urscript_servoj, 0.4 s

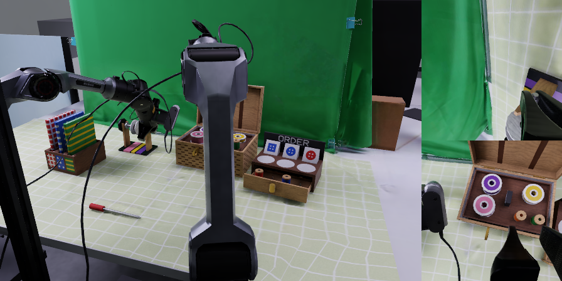R joints 25 109 -98 -11 50 21, 472 -123 198, 55 8 -83, 14 -99 0, 33. L joints -30 132 -107 46 46 32, 545 117 87, 66 21 -72, -75 3 -67, 9. Camera -370 -413 490, 87 31 -39, 34 -94 0
servoj([0.4385, 1.8995, -1.7057, -0.1993, 0.8801, 0.3685]) # right
rq_move(170) # right
servoj([-0.5198, 2.3098, -1.8599, 0.7966, 0.8110, 0.5603]) # left
rq_move(233) # left

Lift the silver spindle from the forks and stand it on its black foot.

servoj([0.4384, 1.8917, -1.6949, -0.1797, 0.9008, 0.3503]) # right
rq_move(169) # right
servoj([-0.5242, 2.2448, -1.9968, 0.6829, 0.9627, 0.7169]) # left
rq_move(255) # left
